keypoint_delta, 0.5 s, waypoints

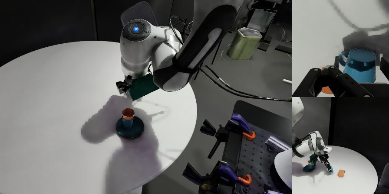R -3 488 570, 0 91 40, -86 21 -46, 71. Camera 519, 7 68 73, 100 -10 0

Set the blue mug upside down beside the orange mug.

R498504500474505488524493515
